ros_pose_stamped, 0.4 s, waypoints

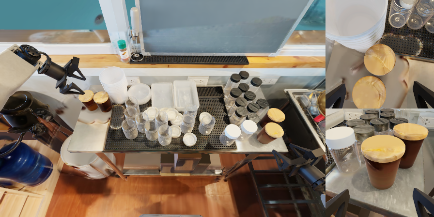R 401 -439 73, 91 30 -30, 31 -95 0, 82. L 646 424 189, 11 -57 -82, -98 -18 0, 86. Base. Head 0 55. Camera 158 60 721, 57 1 -82, 1 -100 0
right_pose: {position: {x: 0.4007, y: -0.4388, z: 0.0732}, orientation: {x: -0.796, y: -0.125, z: -0.584, w: 0.093}}
right_gripper: {position: 0.0825}
left_pose: {position: {x: 0.6460, y: 0.4239, z: 0.1889}, orientation: {x: 0.734, y: -0.609, z: 0.233, w: 0.192}}
left_gripper: {position: 0.0857}
base: {forward: 0.0000, left: 0.0000, turn_left: 0.000}
head: {pan: 0.000, tilt: 0.965}

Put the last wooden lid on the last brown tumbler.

right_gripper: {position: 0.0840}
left_pose: {position: {x: 0.6460, y: 0.4231, z: 0.1902}, orientation: {x: 0.734, y: -0.609, z: 0.233, w: 0.192}}
left_gripper: {position: 0.0863}
head: {pan: 0.000, tilt: 0.967}
